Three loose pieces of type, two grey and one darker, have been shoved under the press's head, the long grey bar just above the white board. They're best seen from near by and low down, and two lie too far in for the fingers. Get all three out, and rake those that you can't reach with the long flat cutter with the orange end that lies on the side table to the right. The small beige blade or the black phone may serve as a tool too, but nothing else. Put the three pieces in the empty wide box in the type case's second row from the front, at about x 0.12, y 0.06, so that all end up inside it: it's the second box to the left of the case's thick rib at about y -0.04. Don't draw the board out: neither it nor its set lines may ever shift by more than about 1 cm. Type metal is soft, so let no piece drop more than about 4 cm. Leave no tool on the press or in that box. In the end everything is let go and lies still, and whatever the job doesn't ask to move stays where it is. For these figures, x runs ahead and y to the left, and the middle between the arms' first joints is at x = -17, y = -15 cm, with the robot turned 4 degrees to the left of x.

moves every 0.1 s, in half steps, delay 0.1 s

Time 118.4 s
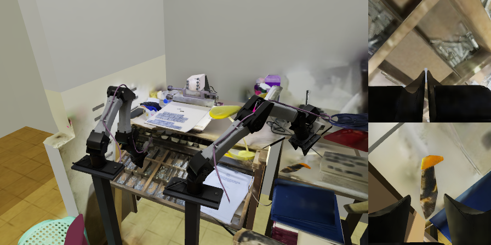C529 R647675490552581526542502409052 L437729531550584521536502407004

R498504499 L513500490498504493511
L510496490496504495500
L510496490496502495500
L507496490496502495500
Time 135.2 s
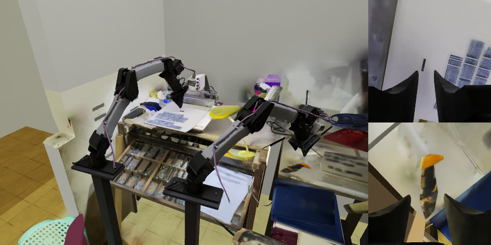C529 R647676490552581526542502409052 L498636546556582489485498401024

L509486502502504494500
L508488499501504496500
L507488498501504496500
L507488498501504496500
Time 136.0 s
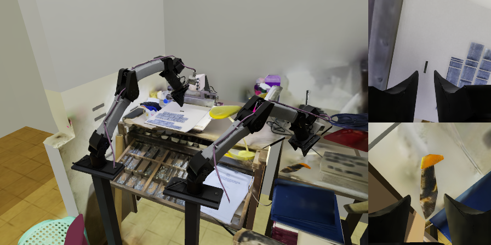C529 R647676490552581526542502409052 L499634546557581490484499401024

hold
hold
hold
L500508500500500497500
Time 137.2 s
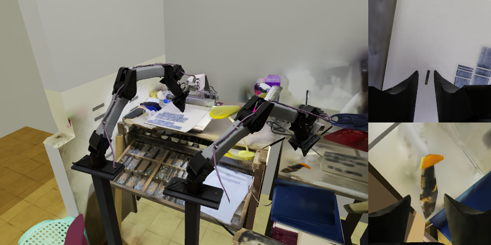C529 R647676490552581526542502409052 L501643547560579489482501402024

L487496490
L487496490
L488496489
L490496493
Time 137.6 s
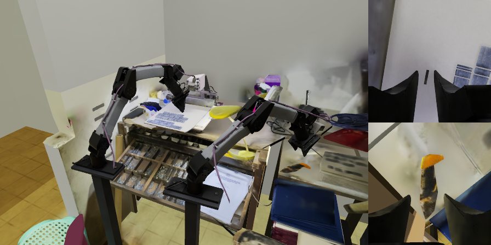C529 R647676490552581526542502409052 L501643546560579489482501402024

L494496495500498500476
L494496498500498500476
L496496502502498501490
L496496505
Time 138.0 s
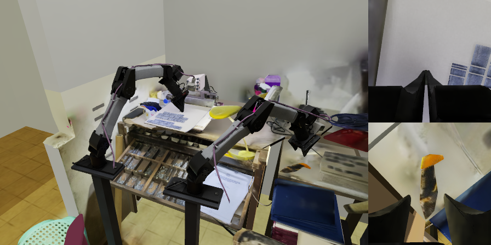C529 R647676490552581526542502409052 L500643545561579488481499402003

L498496506
L499498504
L499496504
L498498503
L498480506
L498464503
L501438506
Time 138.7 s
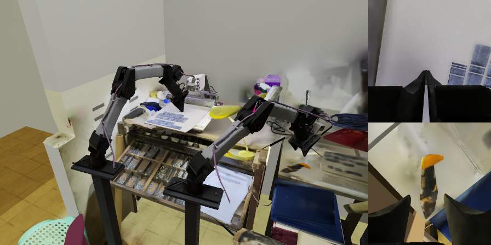C529 R647676490552581526542502409052 L499642544559580488482498402003

L511420508505500494498
L517438510503500492498
L516476509
L512514507493500502498
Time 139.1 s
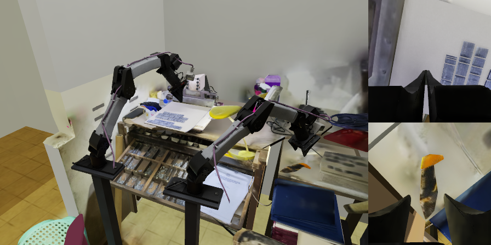C529 R647676490552581526542502409052 L498627545562578492482504402003

L511528506492500504498
L511524506493500502498
L512518504
L512516504
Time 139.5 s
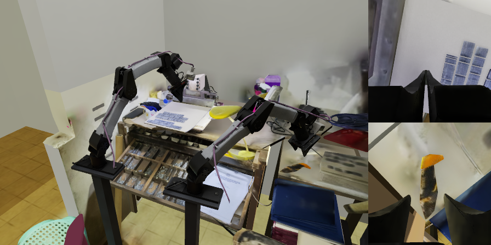C529 R647676490552581526542502409052 L499627545560579491483503402003

L512518504
L509518502494500501498
L506512499
L504502498
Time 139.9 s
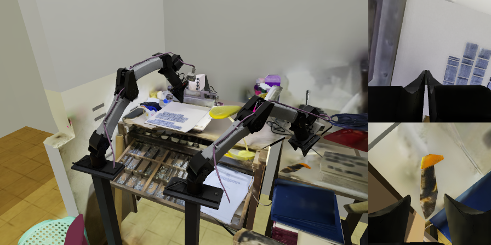C529 R647676490552581526542502409052 L499630546560580491483501402003

L502496497
L502496497
L502496497
L502496497
hold
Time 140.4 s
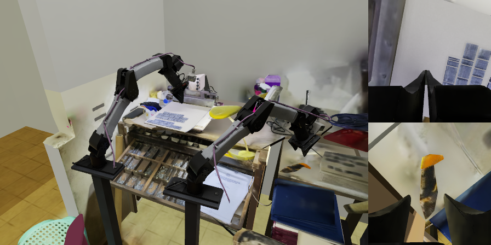C529 R647676490552581526542502409052 L500630546560580490483500401003

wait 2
L482498504500498500498
L464500508500494500498
L419500515499486502498
L375486527503478502498
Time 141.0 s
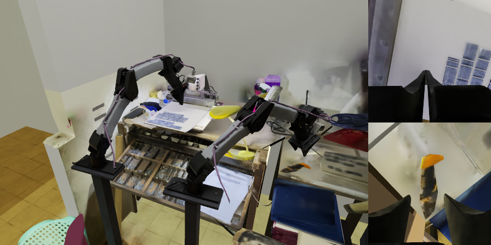C529 R647676490552581526542502409052 L498633546559580488484497401003

L343470533506472502498
L336466533509472502498
L344492509509474502498
L354518489508476503498
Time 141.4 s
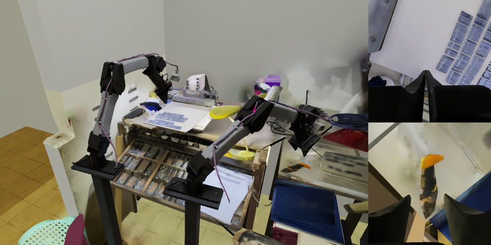C529 R647676490552581526542502409052 L474632551559581497502496400003

L364544452505476506498
L373556433505476506498
L373566419505474506498
L372570418505472506498
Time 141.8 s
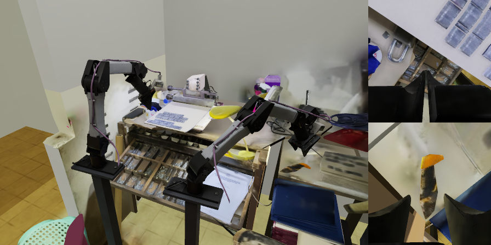C529 R647676490552581526542502409052 L452641544558581507517496401003

L381584425502472507498
L396594433502472507498
L426620452501482508498
L449638462500492507498
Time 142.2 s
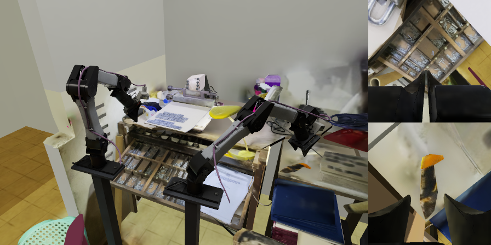C529 R647676490552581526542502409052 L435655534556581518532498405003

L472654474497498508498
L485670476494500508498
L502676474490500507498
L511674471488500509498
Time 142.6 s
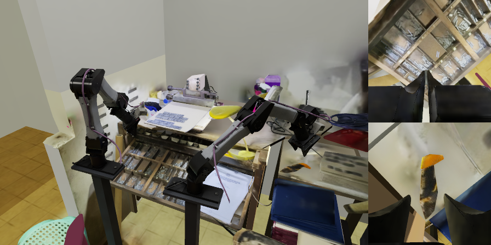C529 R647676490552581526542502409052 L433678534556579523535503406003

L520668470487500508498
L521664468486498509498
L514652471486496509498
L509638474488494509498
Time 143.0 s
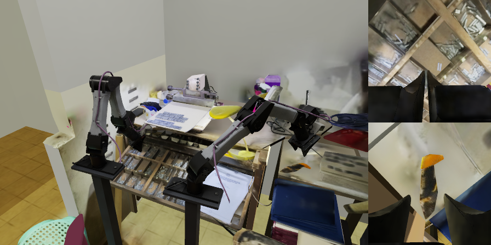C529 R647676490552581526542502409052 L438706534557580521532502405003

L504608491494494508498
L503582502497494508498
L499554504500496507498
L496538502500496507498
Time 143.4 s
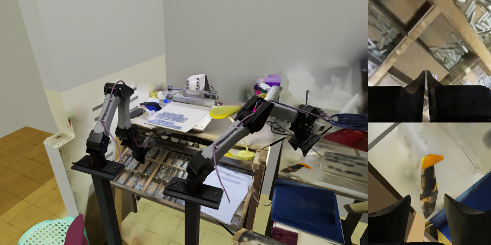C529 R647676490552581526542502409052 L441724532555581518533498406003

L493522500501498506498
L493514500501498506498
L492508497501498506498
L491508498
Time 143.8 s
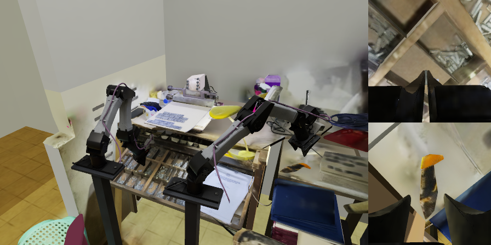C529 R647676490552581526542502409052 L441726533555581518534498406003

L492508497501498506498
L492508497501498506498
L492506497
L494504495
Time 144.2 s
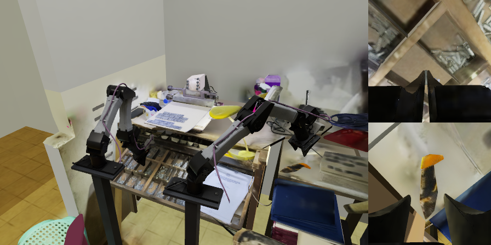C529 R647676490552581526542502409052 L441727533554582519534499406003

L495504496
L496502495
L499502494
L501500496
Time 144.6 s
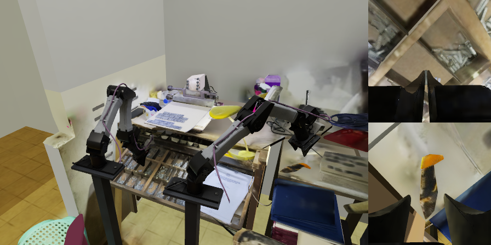C529 R647676490552581526542502409052 L440727533553583519535500406003

L499500494
L499500494
L498500496
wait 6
L500500500500500500514
L500500500500500500513
L500500500500500500510
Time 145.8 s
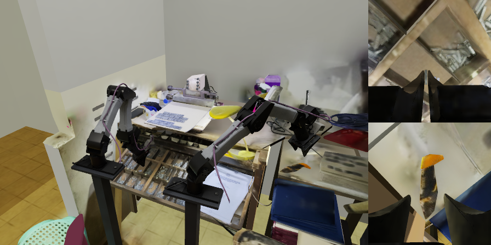C529 R647676490552581526542502409052 L440727533553583519535499406010

hold
hold
hold
L500494500
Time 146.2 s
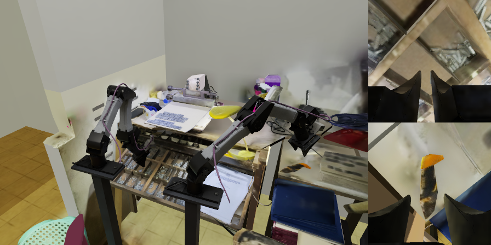C529 R647676490552581526542502409052 L440727533553583519535499406015

L498488499
L494450495500500500508
L490414497501500498508
L489382514510502497507
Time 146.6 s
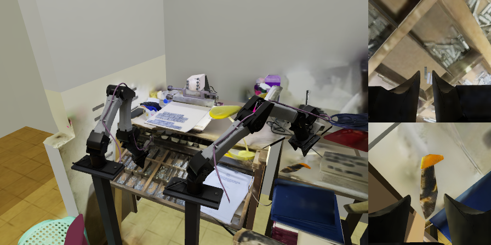C529 R647676490552581526542502409052 L439726528552584515535495406020

L485376526514502495500
L485402524514502495500
L490428517512504494500
L496458512508504496500
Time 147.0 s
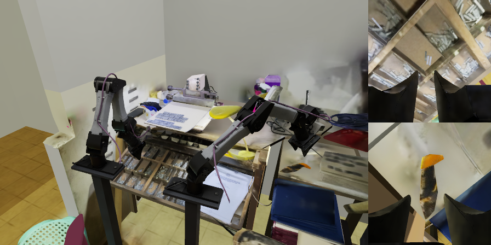C529 R647676490552581526542502409052 L435709529551584517536497407024

L500474507507504498500
L503480510508504496500
L503482510505504496500
L505480514508504496500
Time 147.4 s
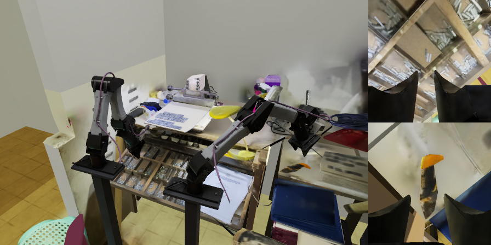C529 R647676490552581526542502409052 L435708528551584517536497407024

L505480516508504496500
L504482515508502496500
L503490510
L502496504
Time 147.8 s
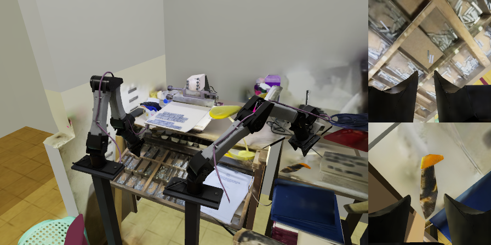C529 R647676490552581526542502409052 L435706530553583518535499406024

hold
hold
hold
hold
